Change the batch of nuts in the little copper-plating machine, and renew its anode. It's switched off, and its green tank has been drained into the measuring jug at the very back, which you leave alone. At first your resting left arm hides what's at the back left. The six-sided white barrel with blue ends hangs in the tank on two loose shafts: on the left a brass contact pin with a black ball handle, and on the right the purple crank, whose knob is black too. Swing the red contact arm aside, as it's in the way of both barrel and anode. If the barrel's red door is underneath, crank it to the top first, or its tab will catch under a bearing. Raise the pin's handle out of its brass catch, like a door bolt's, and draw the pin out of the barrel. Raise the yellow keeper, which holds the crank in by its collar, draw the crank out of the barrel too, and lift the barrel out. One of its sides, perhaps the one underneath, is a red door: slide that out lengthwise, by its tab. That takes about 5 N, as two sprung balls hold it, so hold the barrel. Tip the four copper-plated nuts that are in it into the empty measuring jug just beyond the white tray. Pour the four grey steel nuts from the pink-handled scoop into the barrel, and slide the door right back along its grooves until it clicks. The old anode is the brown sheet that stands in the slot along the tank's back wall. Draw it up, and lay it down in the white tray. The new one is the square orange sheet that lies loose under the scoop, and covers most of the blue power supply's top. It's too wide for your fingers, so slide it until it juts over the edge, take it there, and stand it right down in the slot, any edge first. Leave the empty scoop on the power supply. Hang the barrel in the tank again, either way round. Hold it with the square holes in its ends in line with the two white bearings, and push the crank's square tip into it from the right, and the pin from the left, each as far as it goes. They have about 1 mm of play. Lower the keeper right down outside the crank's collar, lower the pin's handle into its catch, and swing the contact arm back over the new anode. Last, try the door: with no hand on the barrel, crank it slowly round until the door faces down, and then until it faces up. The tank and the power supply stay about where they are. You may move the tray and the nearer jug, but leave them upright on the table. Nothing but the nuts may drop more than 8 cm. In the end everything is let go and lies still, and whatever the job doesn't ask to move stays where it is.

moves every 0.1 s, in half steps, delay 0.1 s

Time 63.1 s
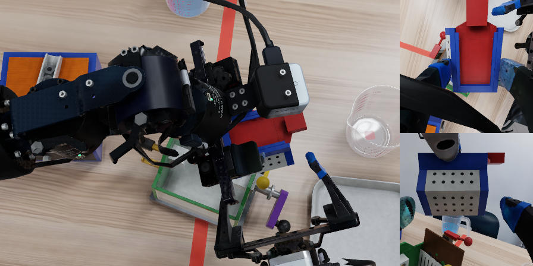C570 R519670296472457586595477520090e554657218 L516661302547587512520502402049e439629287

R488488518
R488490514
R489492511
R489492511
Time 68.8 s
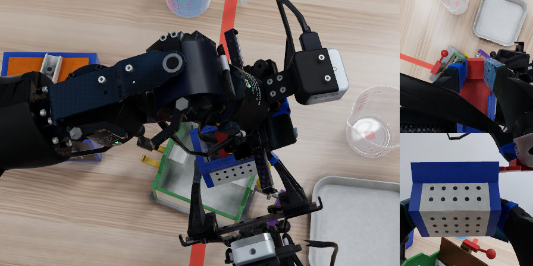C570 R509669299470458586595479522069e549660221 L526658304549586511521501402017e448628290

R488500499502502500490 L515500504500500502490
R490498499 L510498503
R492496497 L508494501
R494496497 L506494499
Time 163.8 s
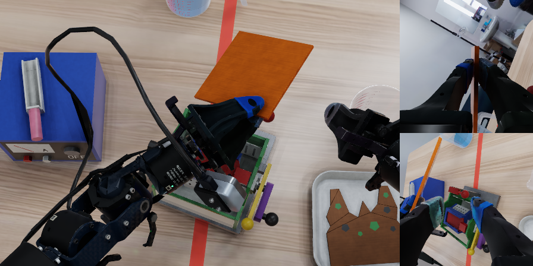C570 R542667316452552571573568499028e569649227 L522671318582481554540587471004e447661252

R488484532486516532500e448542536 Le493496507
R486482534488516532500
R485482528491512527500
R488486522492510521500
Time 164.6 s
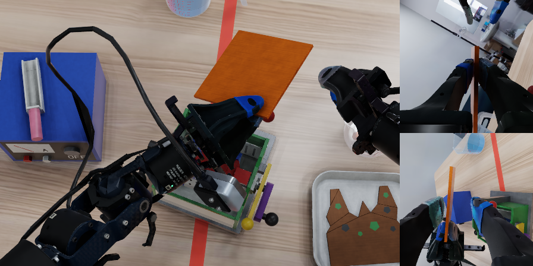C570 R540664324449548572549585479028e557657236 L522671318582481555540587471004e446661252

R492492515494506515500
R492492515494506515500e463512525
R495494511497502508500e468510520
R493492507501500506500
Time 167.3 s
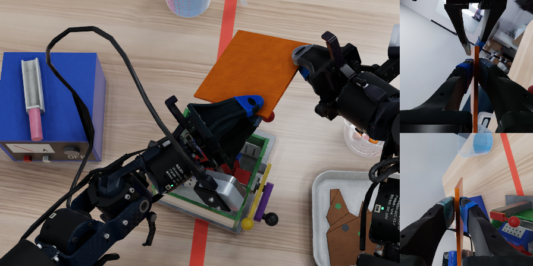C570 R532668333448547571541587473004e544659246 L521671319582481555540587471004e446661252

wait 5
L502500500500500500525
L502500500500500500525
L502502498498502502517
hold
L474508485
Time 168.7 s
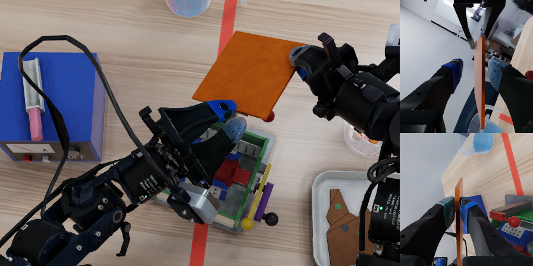C570 R531669332445548569546586477004e545659246 L511670314582485555536589471028e436659247

R502498498508482483496 L435516480494496521500
R498498496508480483496 L436526469493498525500
R496498497508482485496 L438532469491498525500
R498496496508482485496 L446540466491498525500
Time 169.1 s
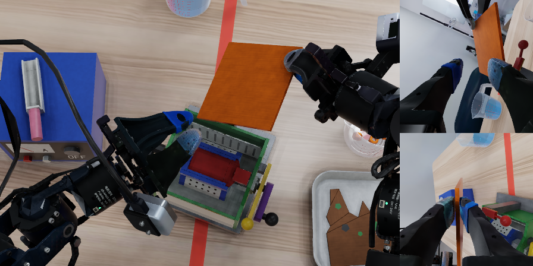C570 R529668332442550564557581489004e548657247 L498673310582498557524592469028e425653242

R496496497508480483496 L453552461491498525500
R496496497508480483496 L459556461491498523500
R496496497508480483496 L463560462491498523500
R496496497508482483496 L466564466493498523500
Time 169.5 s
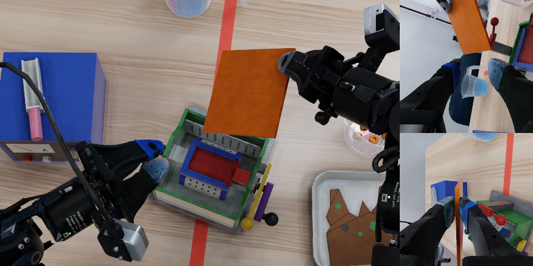C570 R527668330438553558566575501004e551656249 L490683304580514558510593464028e419649238

R496494498508482483496 L468568468491498523500
R492494497508480483496 L469574476491496523500
R492492497508478483496 L472576481491496523500
R494494497506480483496 L474570489492496521500
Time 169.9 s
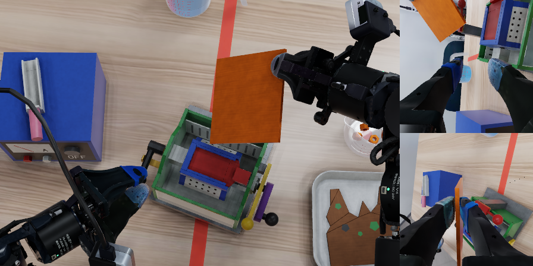C570 R524667329436557551573567515004e553654251 L483696300575529559496591460028e418648236

R494492499508482483496e524482513 L478566505492498521500
R492492499508480483496e526480513 L478566519493496523500
R494494499508480483496 L477556529496496521500
R490490499510478481496 L490530517497498510500
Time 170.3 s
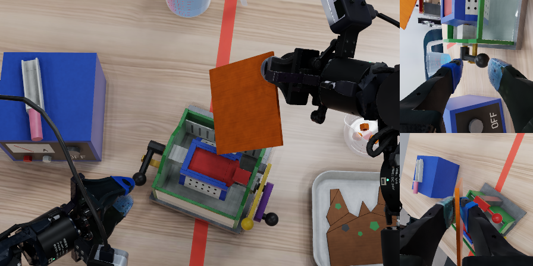C570 R521666329436562545576558529004e556652254 L478709302568543559484588455028e420650237

R485490496510474479496 L499508508
R481486496512470478496 L504500502
R480484498512470478496e517472526 L504502500
R477484497511470476496e519468528 L504502498
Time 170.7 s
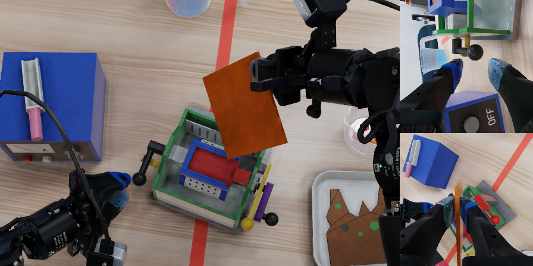C570 R515664327436569535575545548004e557648258 L477710303567544560483588455028e421650239

R484486498513470474496 L504502498
R484486498513470476496
R482484498511470476496
R477484497512470478496e508464531
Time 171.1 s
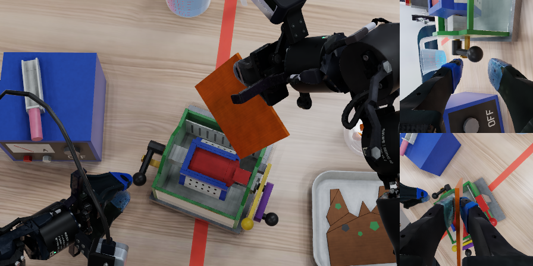C570 R511663325442577527569529566004e558643263 L478710303567544559483587455028e421651239

R478484499512470478496e510460531
R486486500513470476496
R488486501511472476496
R480486498512470478496
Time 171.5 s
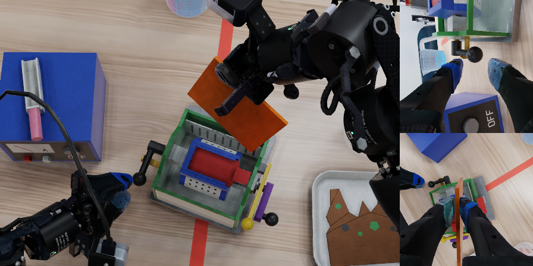C570 R506660324449583521556514582004e558637268 L478710303567544559483587455028e421651239

R475488497512470478496e497458529
R479492496512470480496e503454528
R488494501513472478496
R497522506508486485496
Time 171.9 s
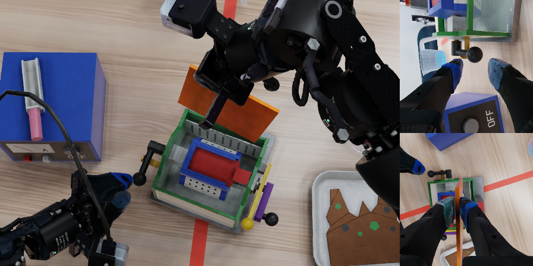C570 R501660322457589516538502592004e557632273 L478710303567544559483587455028e421651239

R497540504503494496496
R502548502e508496497
R504544498e510492499
R510532503
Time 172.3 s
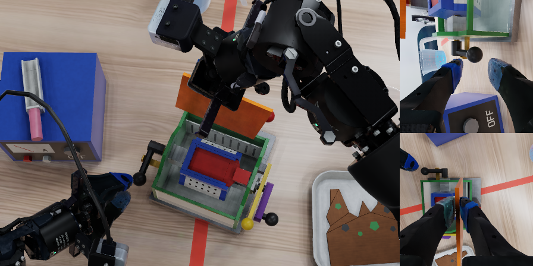C570 R499669321457589514533501594004e556632273 L478710303567544559483587455028e421651239

R511520511
R507520505
R504520502
R504520500
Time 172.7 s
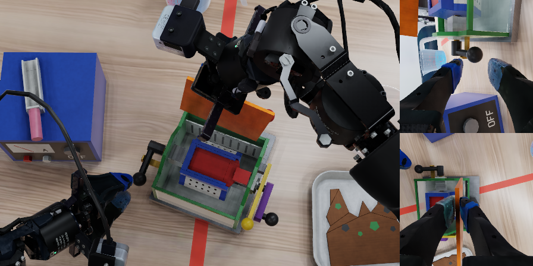C570 R500671322458589516535500594004e556632273 L478710303567544559483587455028e421651239

R504518502
R502516502
R502514502
R502508502
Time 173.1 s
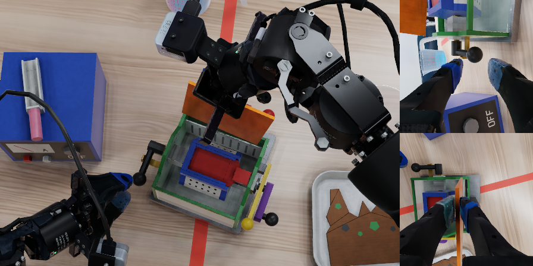C570 R500674322458589516536500593004e556633272 L478710303567544559483587455028e421651239

hold
hold
hold
hold
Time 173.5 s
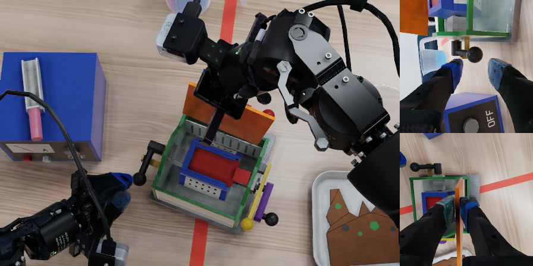C570 R501675323458589516536499593004e556633272 L478710303567544559483587455028e421651239

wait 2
R498514500500498500496
R494526499500494500496
R505522493
R517508490500500502496
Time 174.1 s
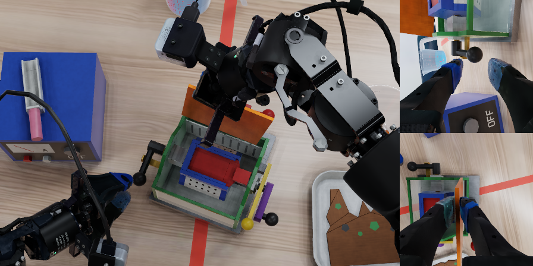C570 R500678322458589515533499595004e555634272 L478710303567544559483587455028e421651239

R512506499499502494496
R501512506496502486496
R489512507494500483496
R487510510496500482496
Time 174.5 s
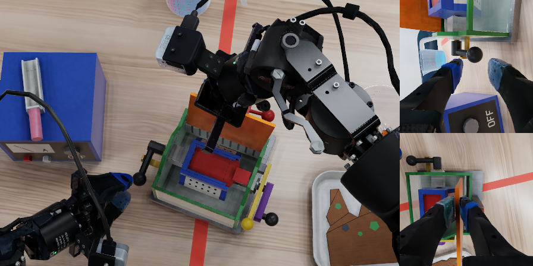C570 R500681322463592513533500594004e553634273 L478710303567544559483587455028e421651239

R494504517499500490496
R501500524
R504510518
R501524506
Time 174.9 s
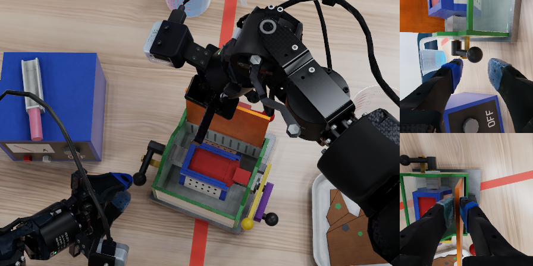C570 R500683325467594512534500594004e549634275 L478710303567544559483587455028e421651239

R498536496
R500542498
R500540498
R500536498
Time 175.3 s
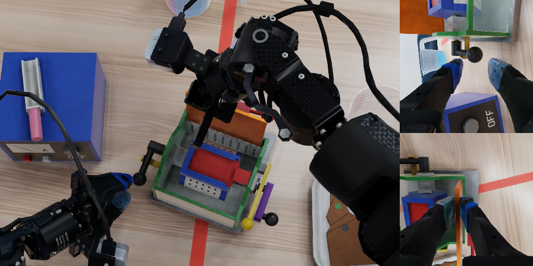C570 R499690325467594513534499594004e547635275 L478710303567544559483587455028e421651239

R500530498
R500518498
R500512498
R498514498
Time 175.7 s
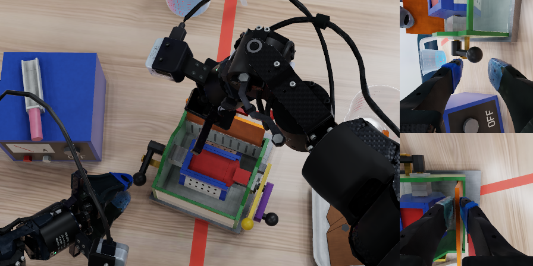C570 R499694325467594513534499594004e545637275 L478710303567544559483587455028e421651239

R500516498e487512495
R500516498
R498516498
R498514498
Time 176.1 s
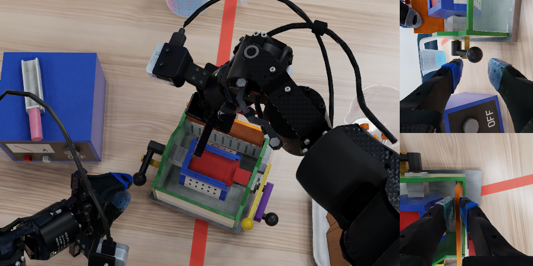C570 R499697325467594513533499594004e544638274 L478710303567544559483587455028e421651239

R500512498
R498510496
R498510496
R500510496
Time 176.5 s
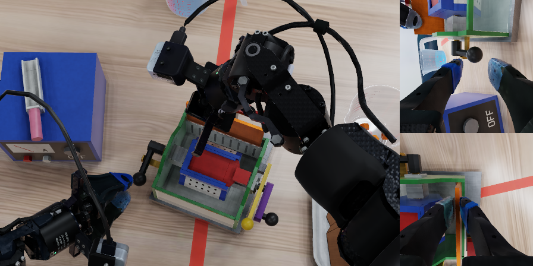C570 R499697325467593512533499594004e543638274 L478710303567544559483587455028e421651239

R497510494
R500510496
R498510496
R497510494
R497510494
R500510496
R498510496
R500510496
R499510494
R497510494498500498516
R497510494498500498516
R503478496500500500512
R512442503
R524422497507510511513
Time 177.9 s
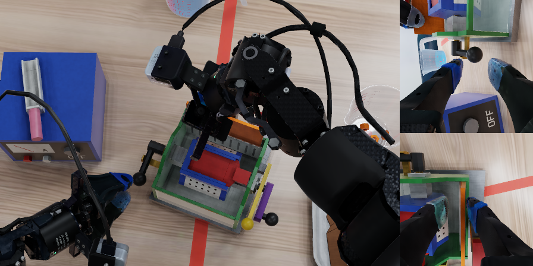C570 R499695323467594510533501594020e547638272 L478710303567544559483587455028e421651239

R535418492514518518512
R555446473514518518506
R565478454510516515500
R560490450508514513500
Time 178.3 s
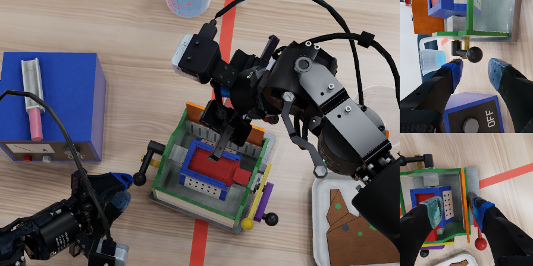C570 R507683319457587524544497590031e561638264 L478710303567544559483587455028e421651239

R564500462508514515500
R565508474508514515500
R566514480505514511500
R541506489505508505500
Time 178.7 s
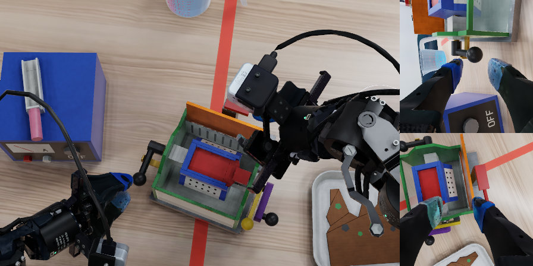C570 R518684313450580533553497585031e572639253 L478710303567544559483587455028e421651239

R527504507505506505500
R519500520505506509500
R523504521503506508500
R520504518503506506500
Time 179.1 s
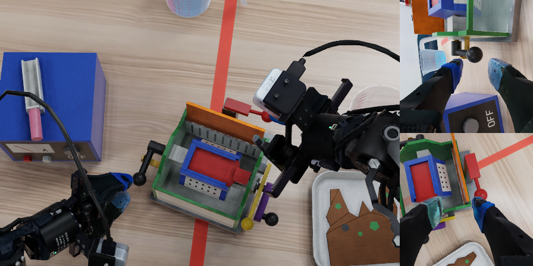C570 R522684314447576537555497583031e574638249 L478710303567544559483587455028e421651239

R516502516503504506500
R514502514503504506500e505490505
R514502514502504504500e505488507
R516500514502504502500
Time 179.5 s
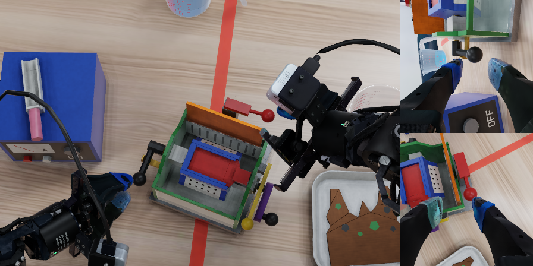C570 R524686316444573540557499582031e574638249 L478710303567544559483587455028e421651239

R516496518502504504500
R511498511
R507496507
R503494506
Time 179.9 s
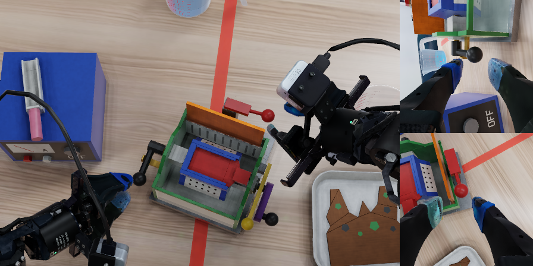C570 R526686318444572541559499581031e574637250 L478710303567544559483587455028e421651239

R503494506
R503494506
R502496504
hold
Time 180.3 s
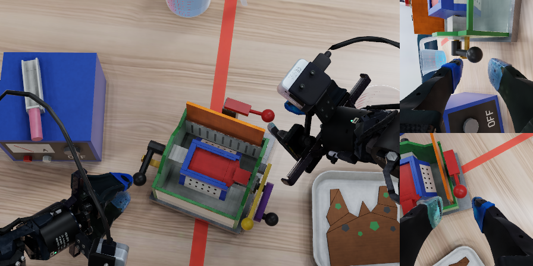C570 R526686318444572542558499581031e574637250 L478710303567544559483587455028e421651239

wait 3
R494510503500504500500
R487522508500508498500
R481528508498510500500
R478532505498508500500
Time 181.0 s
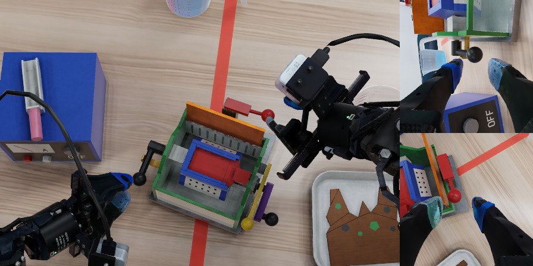C570 R525687321446571545562498578031e573638251 L478710303567544559483587455028e421651239

R486524500498504500479
R491512495498500500479
R498506496498500500488
R498504496500500500493
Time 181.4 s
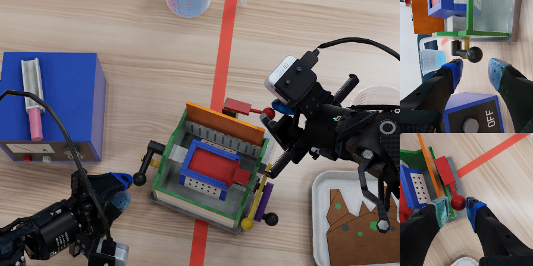C570 R523689321447572546564498577018e571640251 L478710303567544559483587455028e421651239

R498506496500500500493
R498504496498500500493
R492504485498516500490
R489500475500532500490
R479502462498534500490
R471502463498532500490
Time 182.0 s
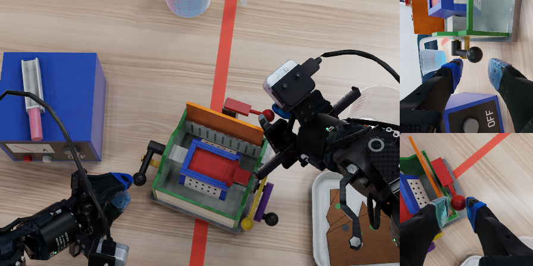C570 R522689319458571556578497562018e571642248 L478710303567544559483587455028e421651239

R468504468496532500490
R462504470496534502490
R457504475497532504490
R449504476497530504490
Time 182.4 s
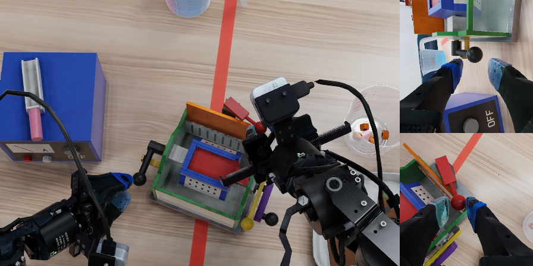C570 R519689316477571566593495537018e569646245 L478710303567544559483587455028e421651239

R453502481497514506490
R448504484497510508490
R451500494499518506490
R460500501500518504490e449536496
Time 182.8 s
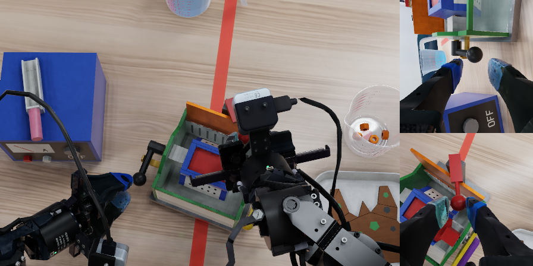C570 R511690313485572568597499523018e562651245 L478710303567544559483587455028e421651239

R481500506500518502490e454532487
R491500505500520502490
R491500505500520500490
R491500507500518500490
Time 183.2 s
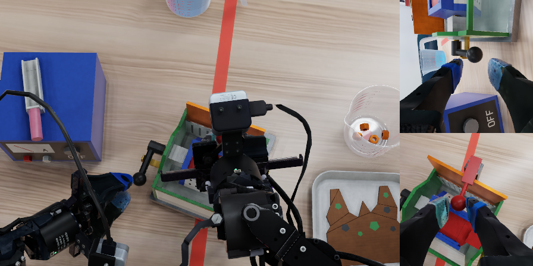C570 R507690314493572569599498513018e554656244 L478710303567544559483587455028e421651239

R493500507500516502490
R497500504500510502490
R502500504500506502490e485506490
R506500503e491504493
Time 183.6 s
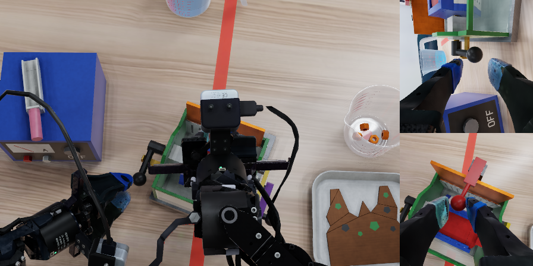C570 R505690314496572570600499507018e547659242 L478710303567544559483587455028e421651239

R506500501
R506500501
R506500503
R504500503
R504500502
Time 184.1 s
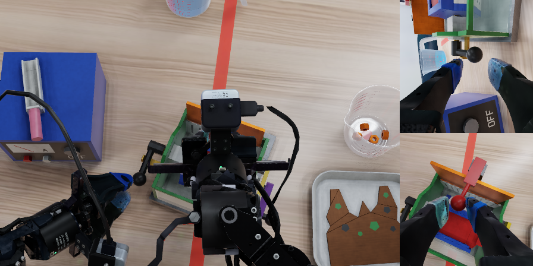C570 R505690315496572570600500506018e546660241 L478710303567544559483587455028e421651239

R504500502
R504500502
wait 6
R504500502500500498515 L502498498
R504500502500500498515 L502496496500500502500
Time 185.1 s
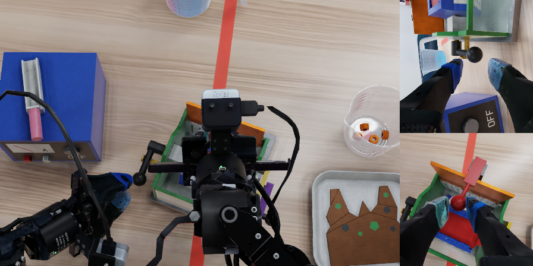C570 R506690315497572570600499505021e547660241 L478710303567544559483587455028e421651238

R502482484502496498511 L500498496
R498464464500492500500e502506466 L500502496
R496468468504478498500e507504459 L498502498
R497486478503468496500
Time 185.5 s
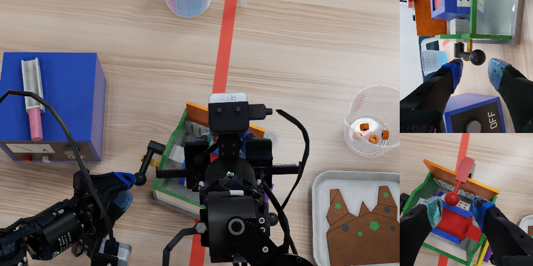C570 R508685311495571571599496510032e549659238 L478709303567544560483588455028e421651238

R508496483503464492500
R514496484505464489500
R521500477505464489500e545482470
R525504471507462487500e548476466
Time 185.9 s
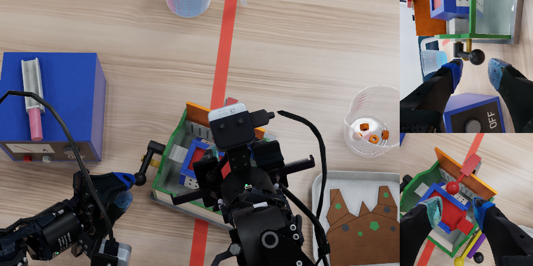C570 R510685308482569570593488535032e557657233 L478710302567544559482587455028e421651238

R529512460505464487500
R530518452504464485500
R536522449506466483500
R536526445508466481500
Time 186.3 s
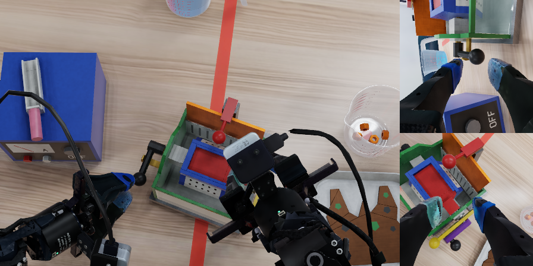C570 R517688300472567569580477555032e567650226 L478710302567544559482587455028e421650238

R536532445510468479500
R533538444509470477500
R526542447509472477500
R521540453509474477500
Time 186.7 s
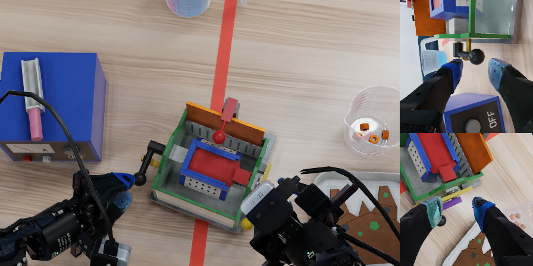C570 R524693292468564570562459566032e575642222 L478710302567544559482587455028e421650238

R508528467503484488500
R503526473505486487500
R499524478512482484500
R499524476507486487500
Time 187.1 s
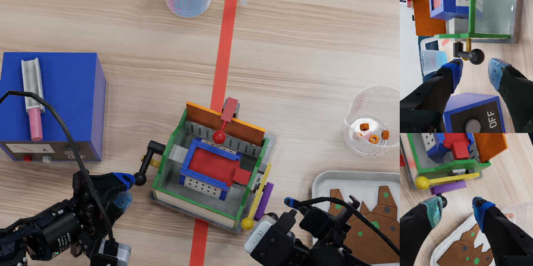C570 R526697287467562571548446569032e576640220 L478710302567544559482587455028e421650238

R498522480505488487500
R494518485508488487500
R494520485508488487500
R490516485503490494500
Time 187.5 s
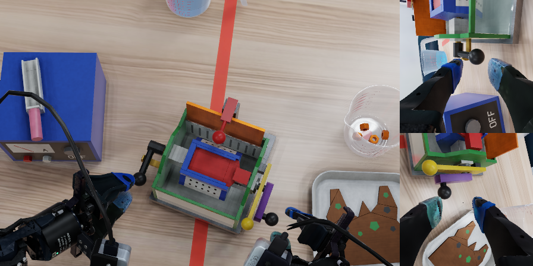C570 R527701285468560573537436568032e576640220 L478710302567544559482587455028e421650238

R491516489505490491500
R491516491510488487500
R489518493510488487500
R491512493505492493500
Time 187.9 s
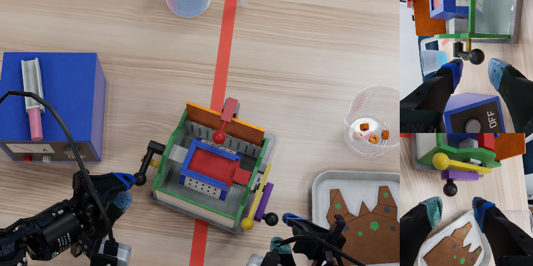C570 R527704284468558575525429566032e575641220 L478710302567544559482587455028e421650238

R491504495
R492500497
R492500497
R492500497
R492500497
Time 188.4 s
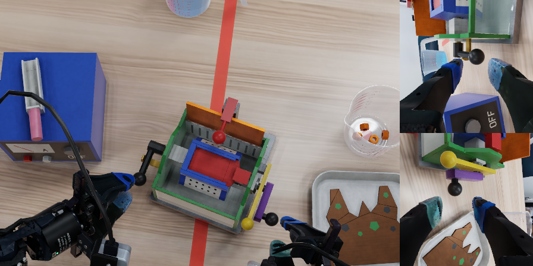C570 R527705283468558575524428566032e574642219 L478710302567544559482587455028e421650238

R494500499
hold
hold
hold
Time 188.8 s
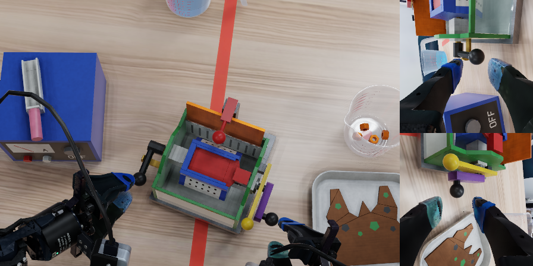C570 R526705283467558575524429566032e574643220 L478710302567544559482587455028e422651239

hold
R495512511 L512512515
R492522519498500502500 L524526531
R491528525 L523514527502500500488
R491526527500498500500 L516502514502500500488
R494516517500498500485 L516496502500502498494
